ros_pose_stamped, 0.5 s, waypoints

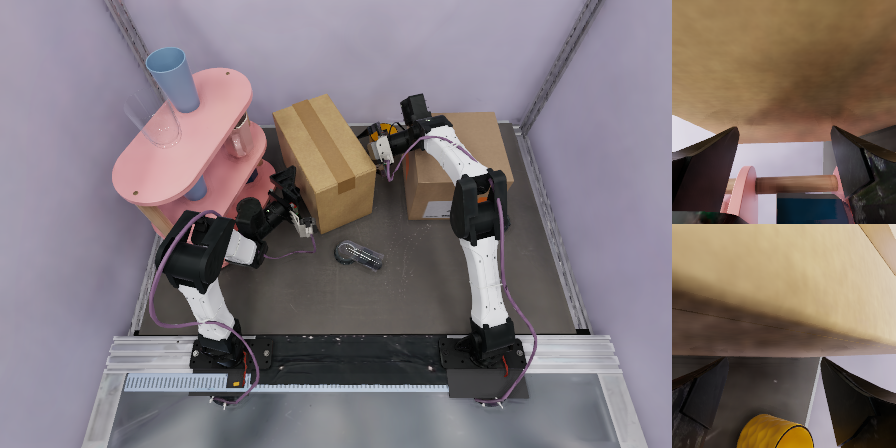R 514 -26 142, -4 92 -38, 67 30 68, 85. L 427 155 132, 74 -67 -5, -7 0 -100, 85. Camera -163 15 951, 49 3 -87, 0 -100 -3
right_pose: {position: {x: 0.5137, y: -0.0256, z: 0.1421}, orientation: {x: -0.289, y: -0.779, z: -0.514, w: 0.214}}
right_gripper: {position: 0.0848}
left_pose: {position: {x: 0.4270, y: 0.1550, z: 0.1323}, orientation: {x: -0.308, y: 0.656, z: -0.635, w: 0.265}}
left_gripper: {position: 0.0848}

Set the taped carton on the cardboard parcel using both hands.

right_pose: {position: {x: 0.5090, y: -0.0121, z: 0.1590}, orientation: {x: -0.279, y: -0.782, z: -0.519, w: 0.202}}
left_pose: {position: {x: 0.4303, y: 0.1417, z: 0.1483}, orientation: {x: -0.289, y: 0.652, z: -0.648, w: 0.267}}
